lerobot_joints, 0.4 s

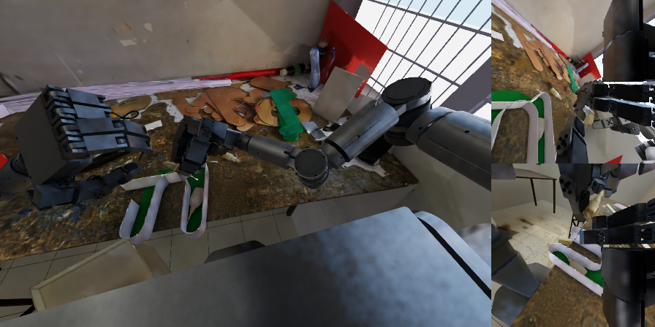R joints -11 87 146 101 -23 -64 -19, 308 68 222, -50 58 -65, -80 -2 60, 17, tips -112 -54 140, -117 -85 138, -77 -85 133, -51 -80 42, -35 -101 41. L joints -120 -51 -82 103 21 66 100, 336 163 276, 42 -58 -70, 46 -53 71, 46, tips -109 54 143, -119 101 144, -97 119 145, -47 84 40, -29 104 41. Torso joints 96. Base. Head -14 52. Camera 34 -16 568, 59 -15 -79, -25 -97 0
{"right_j1.pos": -11.4, "right_j2.pos": 87.3, "right_j3.pos": 146.4, "right_j4.pos": 100.6, "right_j5.pos": -22.7, "right_j6.pos": -64.3, "right_j7.pos": -18.8, "right_grip.pos": 10, "right_thumb_x.pos": -112.0, "right_thumb_y.pos": -53.9, "right_thumb_z.pos": 139.7, "right_index_x.pos": -116.6, "right_index_y.pos": -84.8, "right_index_z.pos": 138.5, "right_middle_x.pos": -77.0, "right_middle_y.pos": -84.9, "right_middle_z.pos": 133.2, "right_ring_x.pos": -51.4, "right_ring_y.pos": -80.0, "right_ring_z.pos": 41.8, "right_little_x.pos": -34.8, "right_little_y.pos": -101.2, "right_little_z.pos": 40.7, "left_j1.pos": -119.7, "left_j2.pos": -50.8, "left_j3.pos": -82.1, "left_j4.pos": 102.9, "left_j5.pos": 20.8, "left_j6.pos": 66.0, "left_j7.pos": 99.8, "left_grip.pos": 27, "left_thumb_x.pos": -109.2, "left_thumb_y.pos": 54.2, "left_thumb_z.pos": 143.1, "left_index_x.pos": -119.5, "left_index_y.pos": 100.7, "left_index_z.pos": 144.1, "left_middle_x.pos": -97.2, "left_middle_y.pos": 119.4, "left_middle_z.pos": 144.8, "left_ring_x.pos": -47.1, "left_ring_y.pos": 83.9, "left_ring_z.pos": 39.5, "left_little_x.pos": -28.5, "left_little_y.pos": 103.5, "left_little_z.pos": 40.7, "t1.pos": 96.0, "forward.pos": 0.0, "left.pos": 0.0, "turn_left.pos": 0.0, "pan.pos": -14.4, "tilt.pos": 51.5}

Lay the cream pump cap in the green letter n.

{"right_j1.pos": -11.4, "right_j2.pos": 87.3, "right_j3.pos": 146.4, "right_j4.pos": 100.6, "right_j5.pos": -22.7, "right_j6.pos": -64.3, "right_j7.pos": -18.8, "right_grip.pos": 8, "right_thumb_x.pos": -112.4, "right_thumb_y.pos": -53.9, "right_thumb_z.pos": 139.6, "right_index_x.pos": -116.7, "right_index_y.pos": -85.0, "right_index_z.pos": 138.8, "right_middle_x.pos": -76.8, "right_middle_y.pos": -84.6, "right_middle_z.pos": 133.0, "right_ring_x.pos": -51.6, "right_ring_y.pos": -80.1, "right_ring_z.pos": 41.4, "right_little_x.pos": -34.9, "right_little_y.pos": -101.3, "right_little_z.pos": 40.6, "left_j1.pos": -118.5, "left_j2.pos": -52.8, "left_j3.pos": -78.2, "left_j4.pos": 104.4, "left_j5.pos": 21.2, "left_j6.pos": 61.7, "left_j7.pos": 106.2, "left_grip.pos": 27, "left_thumb_x.pos": -109.6, "left_thumb_y.pos": 54.1, "left_thumb_z.pos": 143.2, "left_index_x.pos": -119.3, "left_index_y.pos": 100.5, "left_index_z.pos": 144.1, "left_middle_x.pos": -96.9, "left_middle_y.pos": 119.1, "left_middle_z.pos": 144.8, "left_ring_x.pos": -47.2, "left_ring_y.pos": 84.0, "left_ring_z.pos": 39.4, "left_little_x.pos": -28.6, "left_little_y.pos": 103.6, "left_little_z.pos": 40.6, "t1.pos": 96.0, "forward.pos": 0.0, "left.pos": 0.0, "turn_left.pos": 0.0, "pan.pos": -14.3, "tilt.pos": 51.5}
